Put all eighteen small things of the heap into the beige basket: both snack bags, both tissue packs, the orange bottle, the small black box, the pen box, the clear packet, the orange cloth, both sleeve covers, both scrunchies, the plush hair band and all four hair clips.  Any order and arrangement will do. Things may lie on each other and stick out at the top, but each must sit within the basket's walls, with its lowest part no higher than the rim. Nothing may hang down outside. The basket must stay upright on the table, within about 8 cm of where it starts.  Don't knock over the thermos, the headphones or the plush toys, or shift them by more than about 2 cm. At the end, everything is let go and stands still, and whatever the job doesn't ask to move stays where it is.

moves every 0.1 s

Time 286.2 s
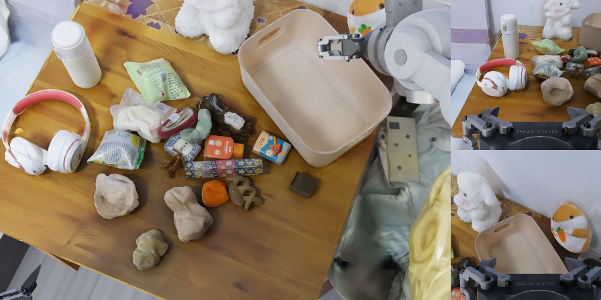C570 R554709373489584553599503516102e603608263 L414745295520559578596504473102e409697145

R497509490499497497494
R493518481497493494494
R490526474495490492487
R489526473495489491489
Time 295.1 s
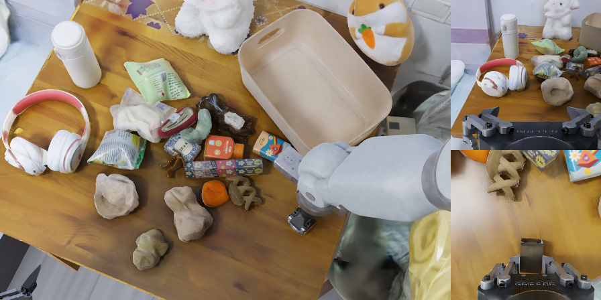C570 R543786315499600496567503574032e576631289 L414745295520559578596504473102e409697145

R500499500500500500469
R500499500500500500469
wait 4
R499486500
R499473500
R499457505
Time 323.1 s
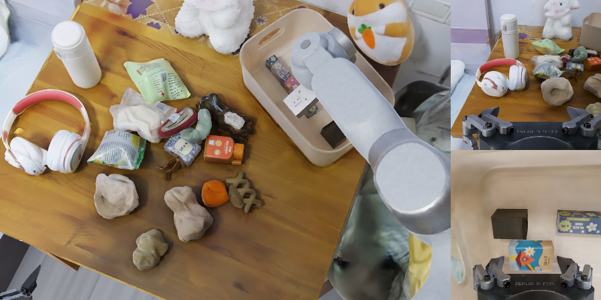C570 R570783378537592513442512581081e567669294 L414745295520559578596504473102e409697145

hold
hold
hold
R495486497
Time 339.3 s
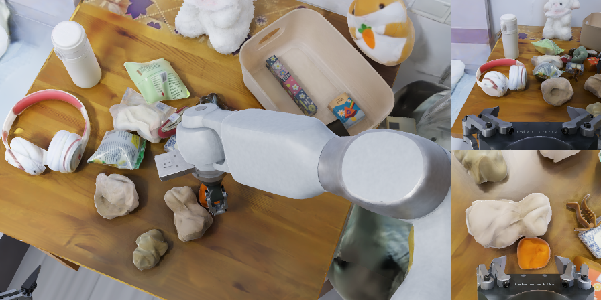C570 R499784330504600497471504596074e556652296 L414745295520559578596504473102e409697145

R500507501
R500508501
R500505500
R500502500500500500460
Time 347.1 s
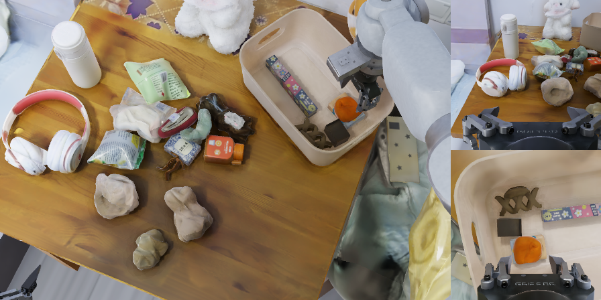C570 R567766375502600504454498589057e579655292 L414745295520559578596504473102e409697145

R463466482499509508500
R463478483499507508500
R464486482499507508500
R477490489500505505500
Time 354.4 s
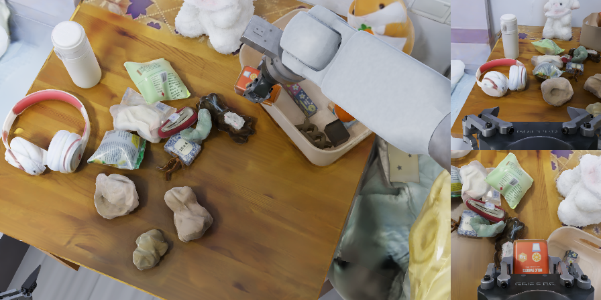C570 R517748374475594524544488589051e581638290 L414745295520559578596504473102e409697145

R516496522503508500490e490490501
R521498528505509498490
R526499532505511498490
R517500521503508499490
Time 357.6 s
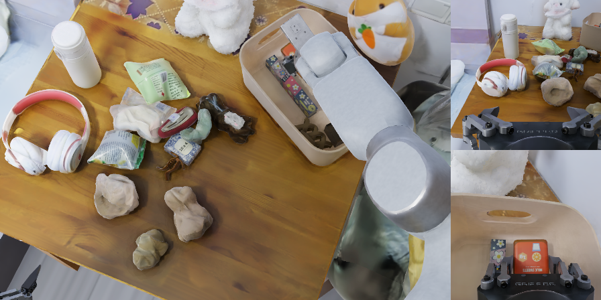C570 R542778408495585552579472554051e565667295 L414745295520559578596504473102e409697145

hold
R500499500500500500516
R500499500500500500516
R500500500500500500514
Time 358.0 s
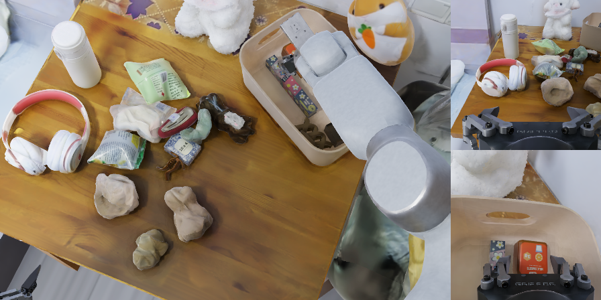C570 R542778408495585552579472554063e565667295 L414745295520559578596504473102e409697145

R500501499500500500505
hold
hold
hold
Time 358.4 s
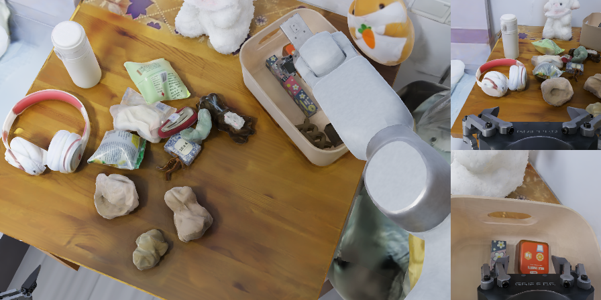C570 R542778408495585552579471555065e566665295 L414745295520559578596504473102e409697145

R502489492
R502478485
R501463477499503502500
R498457470498505504500
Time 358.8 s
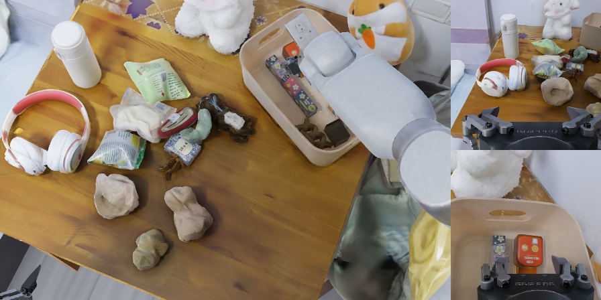C570 R544770403496585552580472552065e572656294 L414745295520559578596504473102e409697145

R491456465497507505500
R486459462497510506500
R478470464497509507500
R476480468498508506500e507475493
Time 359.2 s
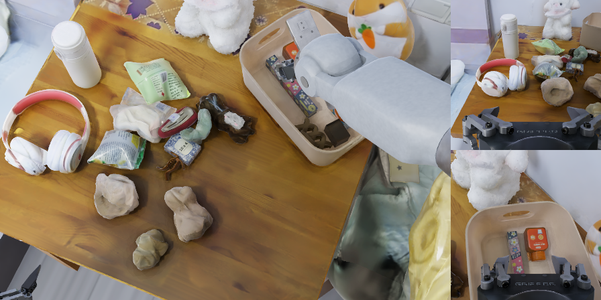C570 R539754388496587550590481539065e584640289 L414745295520559578596504473102e409697145

R477486472498507505500e500479496
R474491474498507504496
R471495475498508504500
R468498475498508504500
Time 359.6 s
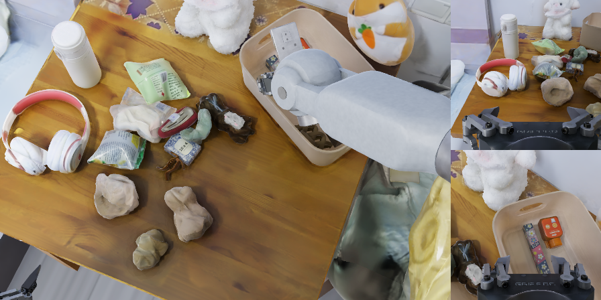C570 R531751379497588548595487529063e584636288 L414745295520559578596504473102e409697145

R466501477498508505495
R465504478498508505495
R466507479498508505500
R465509479498508504495
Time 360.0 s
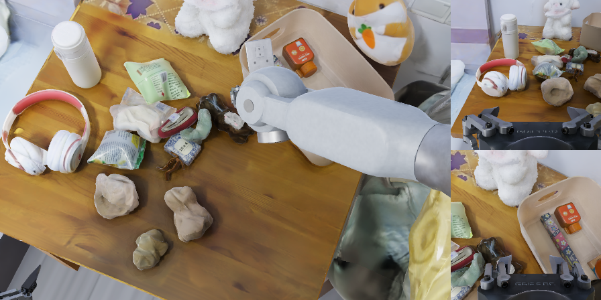C570 R517752370498589546599495515058e579639290 L414745295520559578596504473102e409697145

R466510480498509504500e495529507
R465510480498508504500e497535506
R465513480497508506500
R467512482498508505500
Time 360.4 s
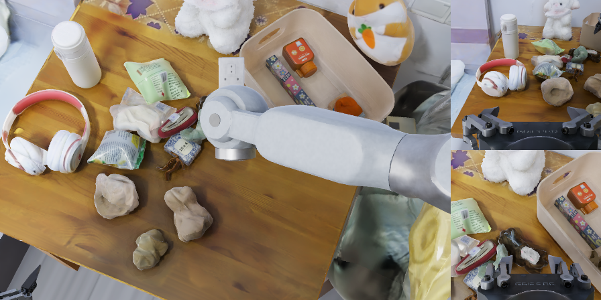C570 R506756364499590544600500503055e577648292 L414745295520559578596504473102e409697145

R470510485499506503500
R478507489499504502500e494526502
R484508495499503502500e498529501
R487512496498504503500
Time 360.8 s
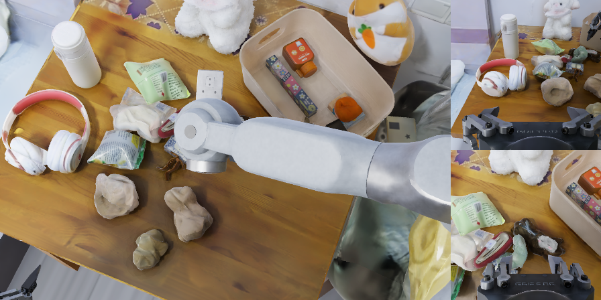C570 R496759359498590543600504497055e573656294 L414745295520559578596504473102e409697145

R491511499499503501500
R490509499500502501500
R492507499
R494506499500501501500e497512500
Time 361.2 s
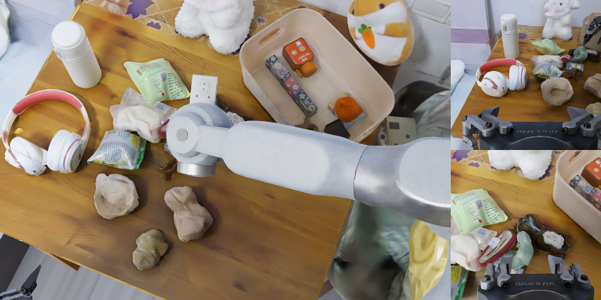C570 R493763359499591542600505493055e570660294 L414745295520559578596504473102e409697145

R494505499e497512500
R494506498499502501500
R494505499
R494503500
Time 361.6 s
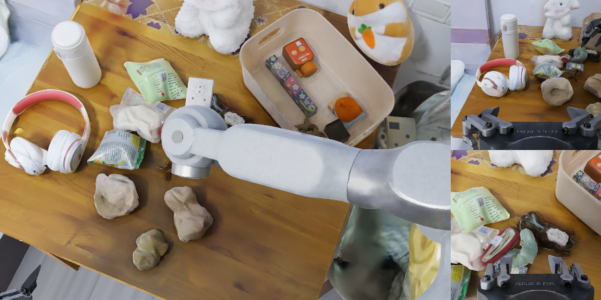C570 R491765358499591542599506491055e569663294 L414745295520559578596504473102e409697145

R497502500
hold
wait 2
R499509505501501500493
R498518509501501501493
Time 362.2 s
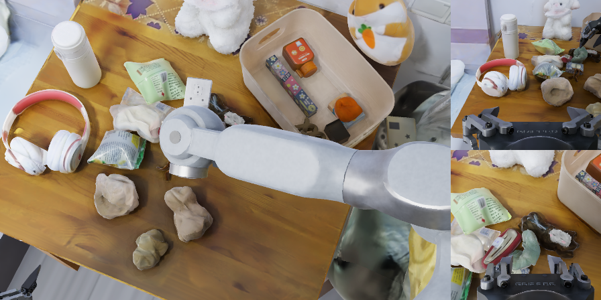C570 R490766360498591542599506490053e568664295 L414745295520559578596504473102e409697145

R500516506500500500495
R502513506
R501512507
R501515505
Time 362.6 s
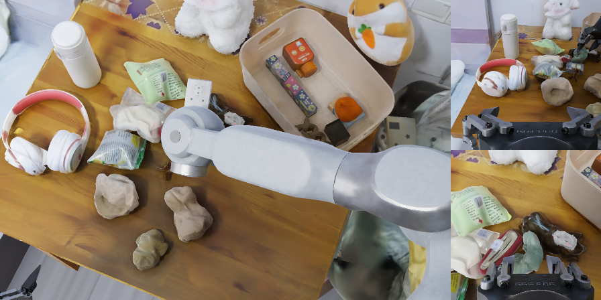C570 R490773362498591542599506490049e565668294 L414745295520559578596504473102e409697145

R502513504
R501509504
R501508504
R501507503
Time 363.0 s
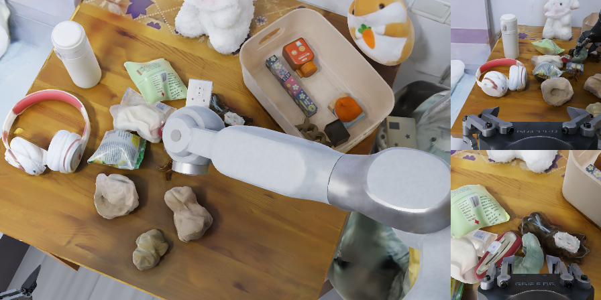C570 R490777364498591542599506490049e563670294 L414745295520559578596504473102e409697145

R501508502
R501508503
R501506502
R501503501500500500460
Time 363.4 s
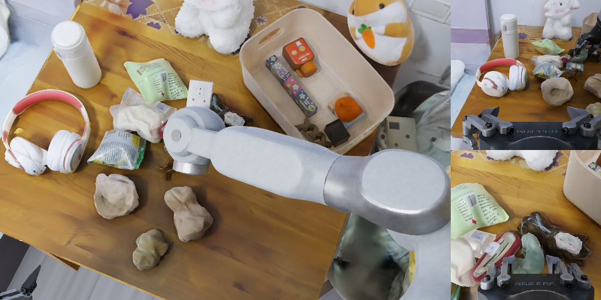C570 R491779365498591542599506490049e563672294 L414745295520559578596504473102e409697145

R500501500500500500460e498496501
R500500500500500500461e498496501
R501499500500500499478
R501500500500500500478
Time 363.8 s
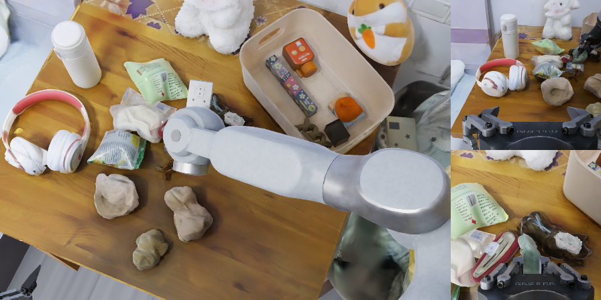C570 R491779365499591542599506490022e562671294 L414745295520559578596504473102e409697145

R500500500500500500478
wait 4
R500485500
R500471500
R503453504499496499490
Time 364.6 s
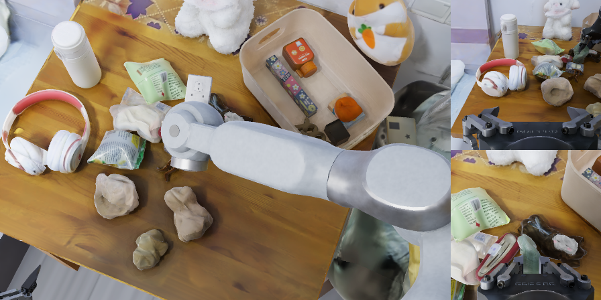C570 R491772364499591541599505491021e564666295 L414745295520559578596504473102e409697145

R508445505499492498490
R519444512499489497490
R528451513498487495490
R533465516499489495490e526480494
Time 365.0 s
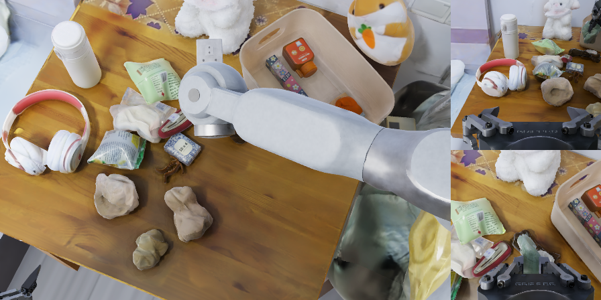C570 R499752368498592538600499508021e572653294 L414745295520559578596504473102e409697145

R532476516499490496490e523486494
R531484512498490497490
R522488510500494498490
R525493511500494498490
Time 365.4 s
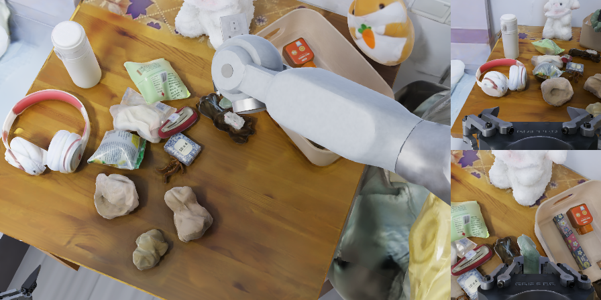C570 R509746372497593537598495521021e579648292 L414745295520559578596504473102e409697145

R528496511498491497490
R539493516498491496490e505471495
R526494512499495498490e497469497
R529495513500494496490
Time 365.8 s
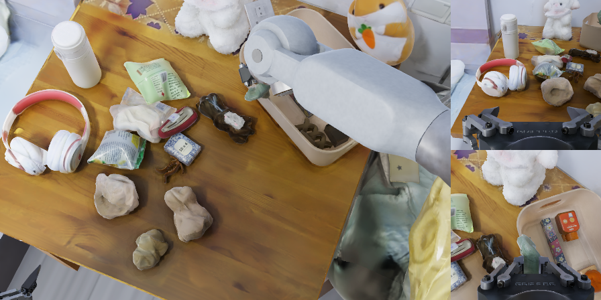C570 R520745376496594534595493530021e581641290 L414745295520559578596504473102e409697145

R528500512499490496490
R541498517500489494490
R529496513500494495490
R527501511499494496490e489489500
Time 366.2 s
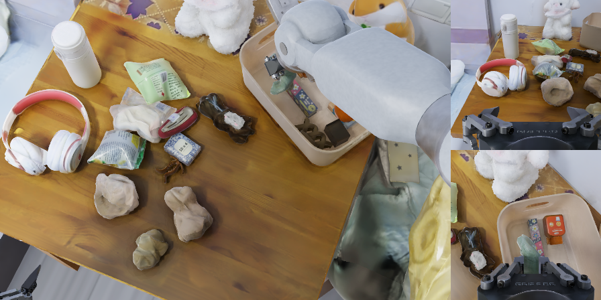C570 R531745380496595531589489544020e574629290 L414745295520559578596504473102e409697145

R527505512499490497490
R540506516499490496490
R526503511499495498490
R524508510500495498490
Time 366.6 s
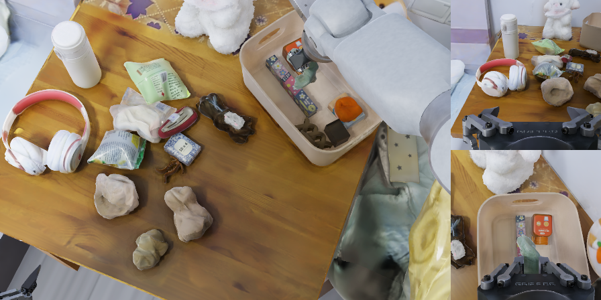C570 R541747384496595530583487554020e573630290 L414745295520559578596504473102e409697145

R525515510499491498490e493510505
R533520512498491497490e491516506
R524511510500495497490
R516516508500495498490
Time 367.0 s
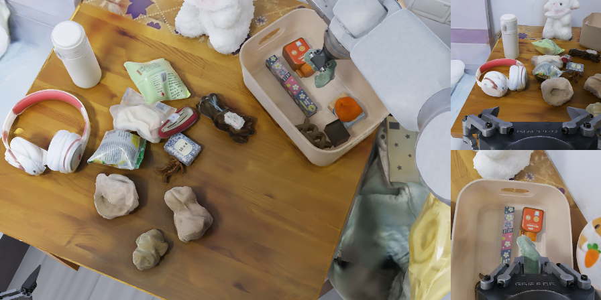C570 R551753389495596528575485564020e570635292 L414745295520559578596504473102e409697145

R514526506499492498490
R518533505499492497490
R511522504499495498490
R505518502
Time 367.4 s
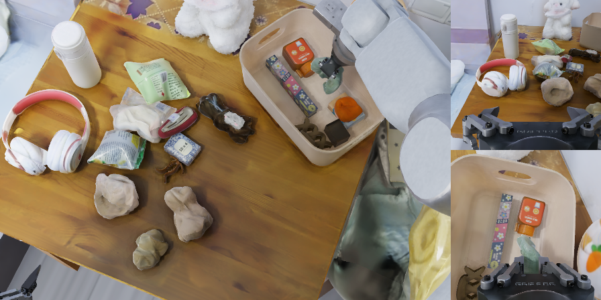C570 R556762390495596526569484571020e569643294 L414745295520559578596504473102e409697145

R501517503
R501519500
R500515500500499500490
R500512500
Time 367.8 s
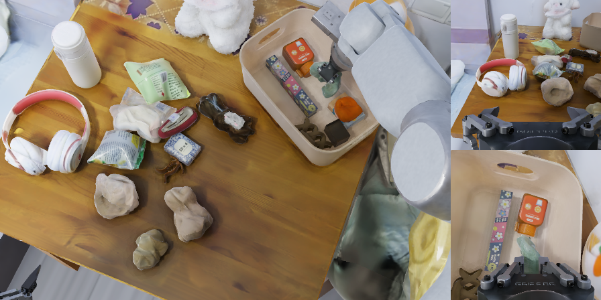C570 R557769391495596526568484571020e568649295 L414745295520559578596504473102e409697145

R500510500
R500509500
R500508500500499499490
R500508500
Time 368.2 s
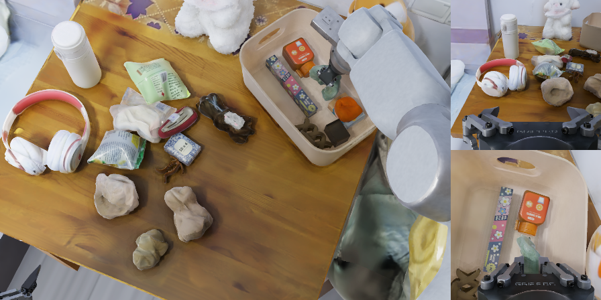C570 R557772391496596526568484572020e568652295 L414745295520559578596504473102e409697145

R500508500
R500505500
R500502500
hold
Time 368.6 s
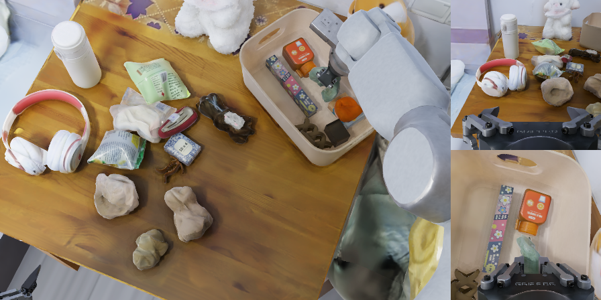C570 R557773391496596526568484572020e567653295 L414745295520559578596504473102e409697145

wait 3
R499501499500499500518
R500501499500499500518
R500501499500500500515
R500500500500500500505
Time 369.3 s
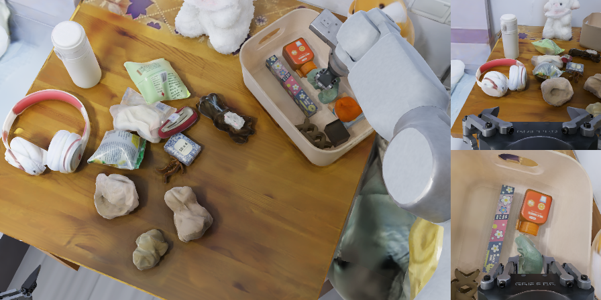C570 R557774391496596526567483572035e567653295 L414745295520559578596504473102e409697145

hold
hold
hold
R501487496
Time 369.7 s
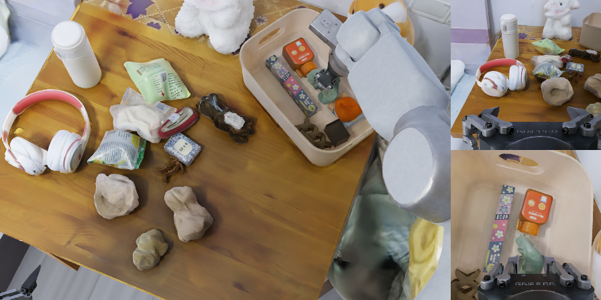C570 R557774390495596526567484572035e567653295 L414745295520559578596504473102e409697145

R502474492
R498459486501501503500
R492453479501501505500
R482463475501501506507
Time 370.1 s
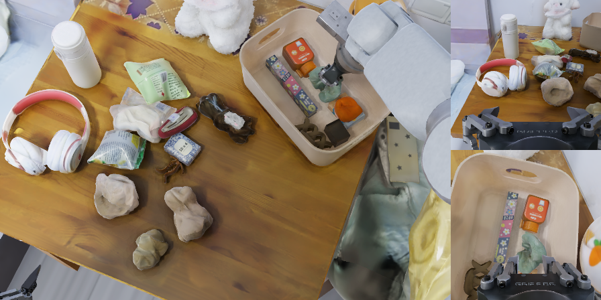C570 R555758385493596528569485571036e574636291 L414745295520559578596504473102e409697145

R476476475501501506507
R474485473500500506505
R472490475501500506516
R470494477502501506515
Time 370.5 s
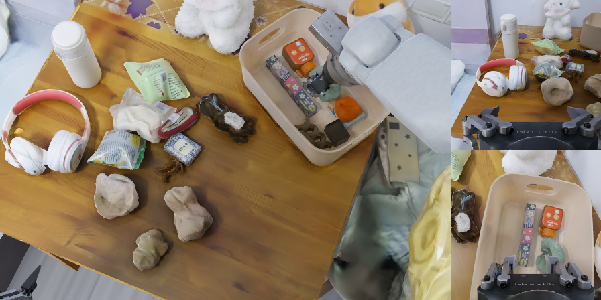C570 R545752376486594531571488570049e579626287 L414745295520559578596504473102e409697145

R468499475501500506511
R468501477501500506517
R468503478501501506515
R467505478501501505511
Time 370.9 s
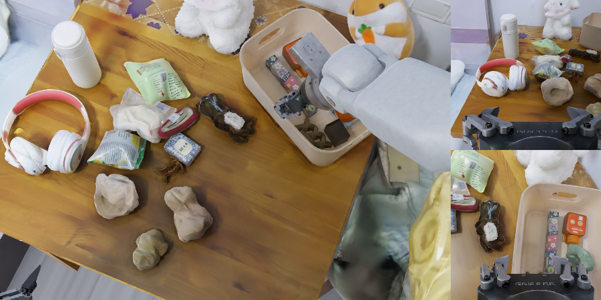C570 R533753368479592533572492568068e581624285 L414745295520559578596504473102e409697145

R467509481501500505510
R466512483501500506507
R468515483500501506505
R469520488500500505500
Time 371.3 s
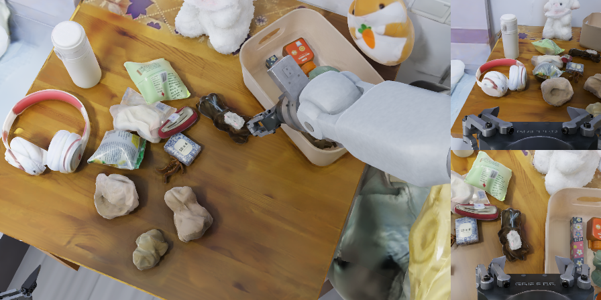C570 R522756363473590535574496567076e582626286 L414745295520559578596504473102e409697145

R471524496501500505500e501529509
R475525499501501504500e502533509
R485516500500501503500
R491513504
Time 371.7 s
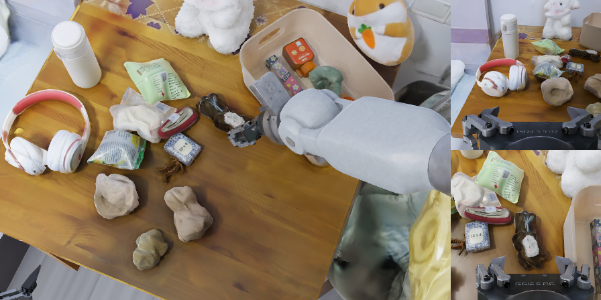C570 R513766362469588536574499567076e581637289 L414745295520559578596504473102e409697145

R492513508501500502500
R492514506e500521504
R495512505e503520502
R496509506
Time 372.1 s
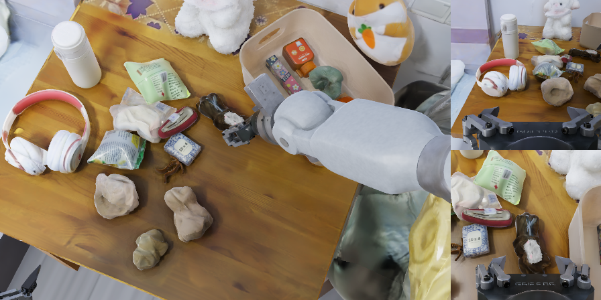C570 R510770364467587536574500568076e580643291 L414745295520559578596504473102e409697145

R498507505
R497507504
R495506503
R496506503e503513500
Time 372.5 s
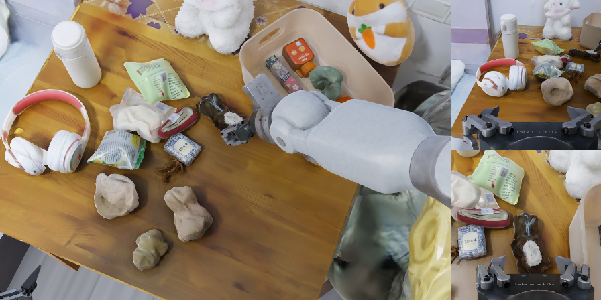C570 R509773365468587536574500567076e579646291 L414745295520559578596504473102e409697145

R496506503e505513500
R499504502
R501501502
R501499502
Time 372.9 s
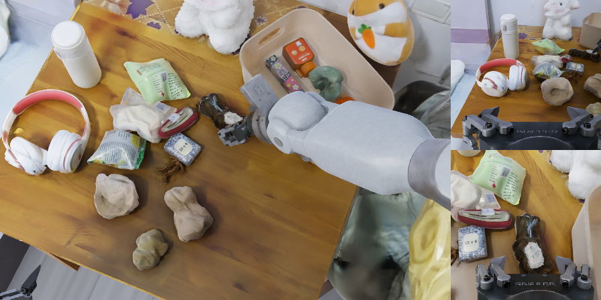C570 R508774366467587536574500568076e580649292 L414745295520559578596504473102e409697145

R501499501
hold
hold
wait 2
R493508503499498501500
